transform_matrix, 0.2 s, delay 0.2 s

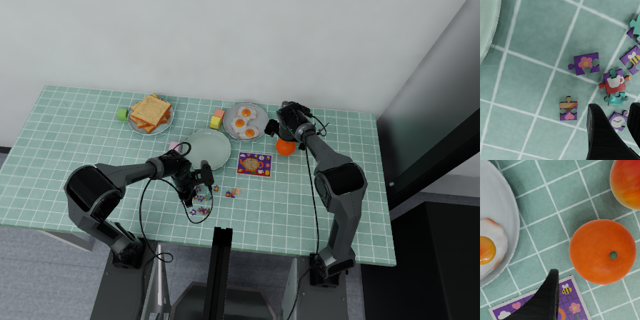R 404 -168 101, 23 -10 -97, -40 -92 0, 99. L 197 154 32, 0 0 -100, -94 -35 0, 24. Camera -153 -37 979, 46 3 -89, 9 -100 2
right matrix: 0.889 -0.397 0.231 0.404 -0.384 -0.918 -0.100 -0.168 0.251 0.000 -0.968 0.101; gripper: 0.099
left matrix: 0.347 -0.938 0.005 0.197 -0.938 -0.347 -0.001 0.154 0.003 -0.004 -1.000 0.032; gripper: 0.024

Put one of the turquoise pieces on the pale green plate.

right matrix: 0.889 -0.396 0.231 0.404 -0.383 -0.918 -0.101 -0.168 0.252 0.001 -0.968 0.101; gripper: 0.100
left matrix: 0.344 -0.939 -0.003 0.195 -0.939 -0.344 0.002 0.154 -0.003 0.002 -1.000 0.026; gripper: 0.025
